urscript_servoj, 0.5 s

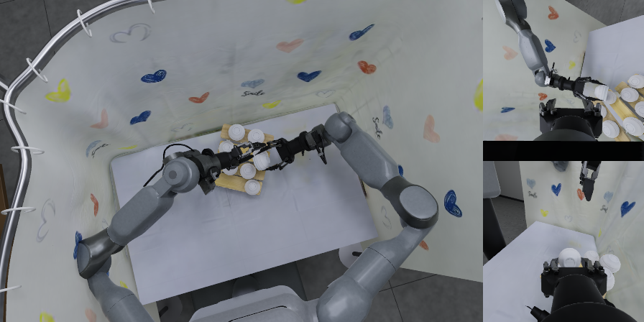R joints 22 28 -80 73 55 29 -67, 479 -187 233, -5 84 -54, 96 19 20, 61. L joints -13 -61 39 -98 9 -13 49, 486 -167 410, 12 -83 -55, -17 53 -83, 76. Camera 245 -47 1587, 19 -5 -98, -27 -96 0
servoj([0.3786, 0.4869, -1.3901, 1.2788, 0.9626, 0.5027, -1.1691]) # right
rq_move(80) # right
servoj([-0.2183, -1.0730, 0.6883, -1.7035, 0.1541, -0.2290, 0.8574]) # left
rq_move(39) # left

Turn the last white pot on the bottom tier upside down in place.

servoj([0.4569, 0.5987, -1.4059, 1.4248, 0.6263, 0.3976, -1.0671]) # right
rq_move(111) # right
servoj([-0.4107, -1.1050, 0.6627, -1.8445, 0.2283, -0.1279, 1.0822]) # left
rq_move(37) # left
